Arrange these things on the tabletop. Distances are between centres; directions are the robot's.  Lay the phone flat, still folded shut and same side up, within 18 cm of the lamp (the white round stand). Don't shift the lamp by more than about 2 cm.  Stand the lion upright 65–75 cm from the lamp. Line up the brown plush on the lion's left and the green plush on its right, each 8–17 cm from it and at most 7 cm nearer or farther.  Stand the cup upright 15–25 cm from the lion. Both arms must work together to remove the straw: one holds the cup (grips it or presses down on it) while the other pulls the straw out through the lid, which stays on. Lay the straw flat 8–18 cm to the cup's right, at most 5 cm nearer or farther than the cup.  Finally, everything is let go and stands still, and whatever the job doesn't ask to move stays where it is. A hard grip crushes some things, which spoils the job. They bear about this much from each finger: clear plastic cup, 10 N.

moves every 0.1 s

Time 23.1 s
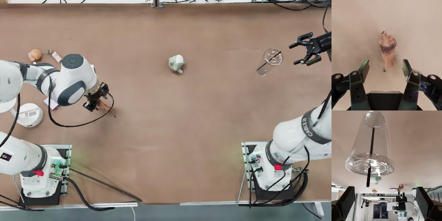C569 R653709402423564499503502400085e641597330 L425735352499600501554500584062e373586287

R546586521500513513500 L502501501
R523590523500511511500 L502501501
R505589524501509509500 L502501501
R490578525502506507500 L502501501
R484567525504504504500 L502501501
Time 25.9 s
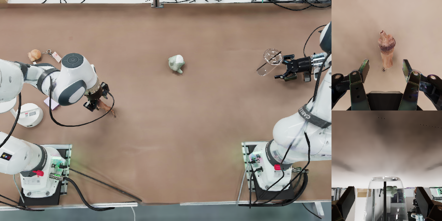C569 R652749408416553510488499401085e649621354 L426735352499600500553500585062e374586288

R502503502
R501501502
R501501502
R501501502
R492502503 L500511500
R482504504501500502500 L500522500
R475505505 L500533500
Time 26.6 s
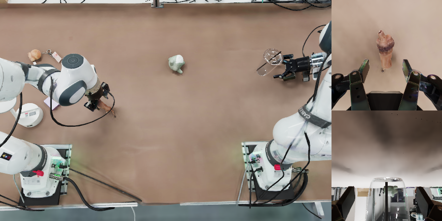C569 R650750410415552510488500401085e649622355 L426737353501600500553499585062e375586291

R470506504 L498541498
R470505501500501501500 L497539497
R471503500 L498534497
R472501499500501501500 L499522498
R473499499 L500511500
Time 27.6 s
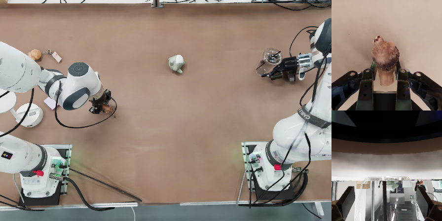C569 R634750412411544510489499401085e646622356 L427750352501600499554500584031e380590305

R496476498502501510500 L497498501501500502469
R497475499502501507500 L498486501501500502470
R497474500502501504500 L498474501501500502470
R497470500 L497462501
R496464500 L496450500
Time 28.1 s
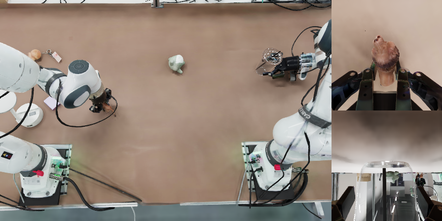C569 R635745412408538511488500401085e648621355 L427747352501600498553501585031e379589303

R496459499 L494456499
R496456496 L493466497503500502490
R496464492 L493478495
R496473489 L493488493
R496482486497500501500 L492493491
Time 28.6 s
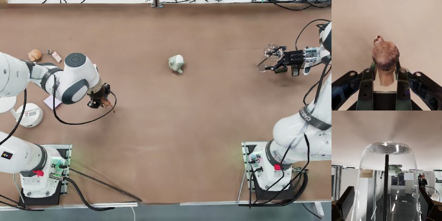C569 R634736415408537513487503401085e647616351 L428738354501600500553500585031e376587294

R496488485497499501500 L492494491
R497491487497499501500 L493494492
R498492489497498500500 L493494492
R498493491497498500500 L493494492
R499493491498498500500 L493494492
R499493491 L493494492
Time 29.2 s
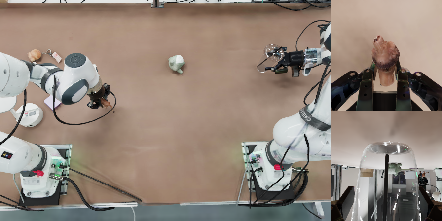C569 R634735414408537514486502401085e647615350 L427739354501600499553500585031e376587294

R499493491 L493493492
R499493491 L494493493
R499493491 L495492495
R499493492 L497493496
R499494495 L497494497
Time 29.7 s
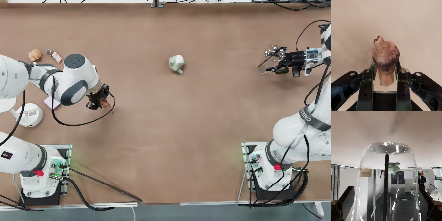C569 R634734412408537512487501401085e647615350 L426738353500600499553501585031e376586292

R499496497 L498495497
R498498498 L498495497
R499500498 L498495497
R499501499 L498495497
L498495497
L498495497
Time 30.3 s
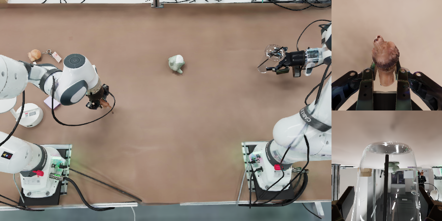C569 R634733412408537512487501401085e647614349 L426738353500600499553501585031e375586292

L498495497
L499496497
L500498498
L500499498
hold
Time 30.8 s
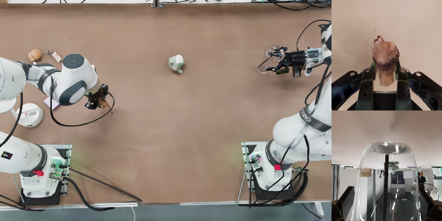C569 R634733411408537511488500401085e647613349 L426737352499600500553500585031e375586289

L501500498
L501500499
L502500499
L502500499
R496492499 L505489503500501500490
R491484498 L509479507
R474477493 L525470525500505499490
R458472489500499500500 L541465542500508499490
R441474483500498499500 L555471558500513499490
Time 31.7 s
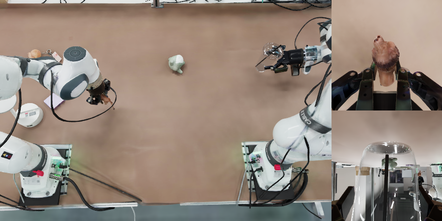C569 R627728410407536509490500401085e643609346 L431728357500600501556499583031e374586288

R429478480500498499500 L562482570499516500490
R422484479500498499500 L564498578498518501490
R420487480501499499500 L566514584497519501490
R421490483501500500500 L565527588496519502490
R423492485502501500500 L565535590496520502490
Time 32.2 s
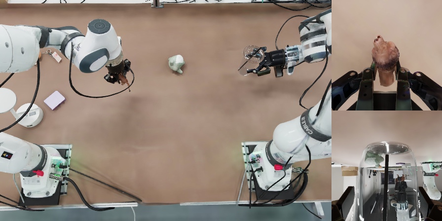C569 R599722400407537501498499400085e633600336 L453720379501600503573497569031e380590305

R424494486502501500500 L564540590496519502490
R424496486501501500500 L563542589497519502490
R424497486501501500500 L560546585498517502490
R424498487501500500500 L557549582499516503490
R425499487501500500500 L549554575500513503490
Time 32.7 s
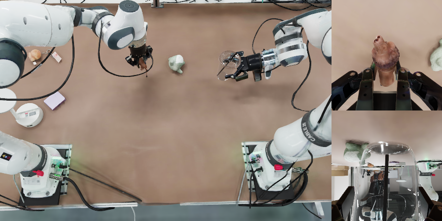C569 R570722392407537496504499400085e625596330 L476726403502600500586498552031e392607331

R425500487501500500500 L542557570500511503490
R425502488501500500500 L529560559501508503490
R425503487501500500500 L519561551501506504490
R425504488501500500500 L507557540502504504490
R425506488501500500500 L499551532502502504490
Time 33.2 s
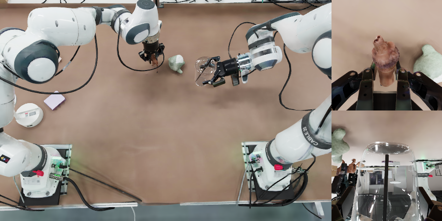C569 R541723383408537491510499400085e616595328 L488738415503600498589498545031e402625343

R425509489501500500500 L494544526502502504490
R424512490501499500500 L490539523503501504490
R422516493 L488533521503501504490
R420521495501499501500 L488530520503501504490
R419526495 L489528520503501504528
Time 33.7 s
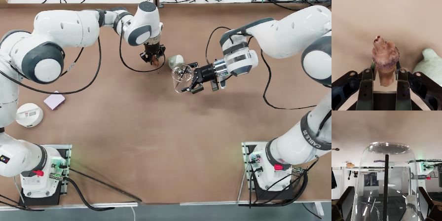C569 R515724374409538486515500401085e607597328 L489742416503600497589498545031e403629345

R418530495500500502500 L489528520503501504528
R423535497500500502500 L488528520503501504528
R427537498 L488529520503501504521
R440540502 L487517519503501504510
R450540505501503502500 L487505519503501505500
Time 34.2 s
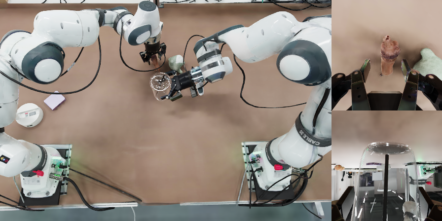C569 R491732367409538482519499402085e595605335 L490741417504600498589498545058e403628344

R466537508501504501500 L481485519503503505527
R477533510501504501500 L475468517502505505527
R485527511501504501500 L452460517502509504526
R489522511501504502500 L431460518502512504515
R490521511501505502500 L409471517501516503500
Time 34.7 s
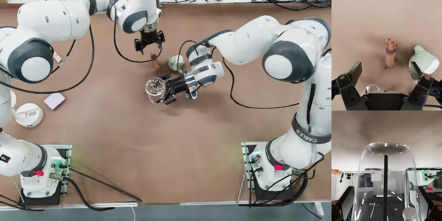C569 R486740367410539482520499402085e590612340 L483722421502600502593497536084e398619341

R491522510500505502500 L394483513499518503500
R495525510501504498500 L389494509498520503500
R498527510501504494500 L390500506498521502500
R503528511502504491500 L394504505499523501500
R506528510503503489500 L397506506499524500500
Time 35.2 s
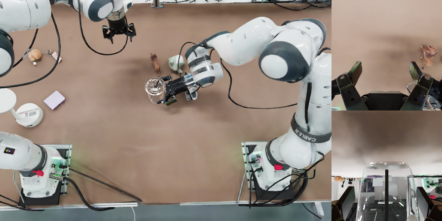C569 R488746368412544484518500402085e589614341 L446712425499600500600501509084e381604333

R516522509502503491500 L398508507500526500500
R526515509500502494500 L399509508500526499500
R534509509499502496500 L399511508500527499500
R541505507499502497500 L400512508500527499500
R531500504 L401513509500528499500
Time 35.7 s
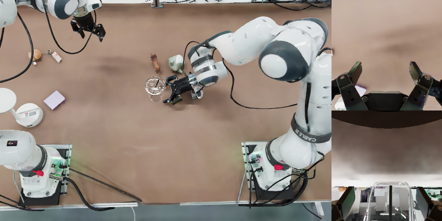C569 R497752372416552487516501401085e589614341 L411711427499600499597501474084e370597326

R519496499 L402514510501528499500
R508494496 L402517511501528499500
R502494495 L402519511501527499500
R500496495 L401522511500526499500
R500497495 L402523511500526499500
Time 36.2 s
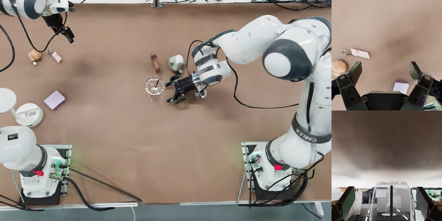C569 R501751373416553488515501401085e591612341 L376712429499600499581501441084e361594322

R500497495 L403526511501524499500
R500497495 L404530512501524498500
R500497495 L405537513501522498500
R500497495 L406544514500521498500
R500497495 L412554516500518498500
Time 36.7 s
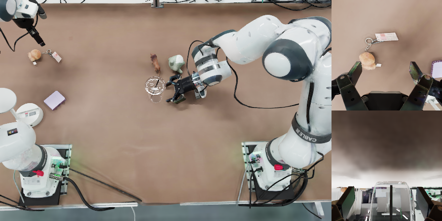C569 R501751373416552487515501401085e591612341 L343716429499600500561501420084e353596323

R501497496 L418560518500516499500
R501498497 L433565519500511499500
R501498499 L445568519499508500500
L461565517499506501500
L471562515499504502500
